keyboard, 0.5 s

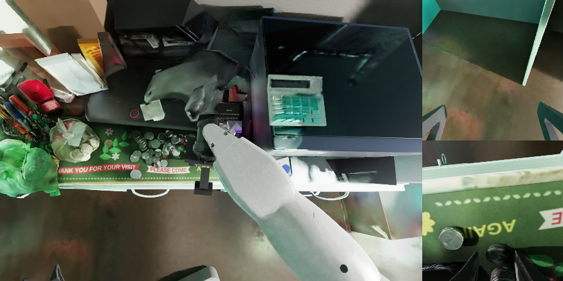R 37 571 103, 0 100 -1, -100 0 9, 35. L -494 823 -261, -36 62 69, 92 14 35, 89. Base. Camera 590, 10 96 26, 100 -10 0

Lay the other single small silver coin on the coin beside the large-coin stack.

R> a7 r19 s7 q1 L> x1
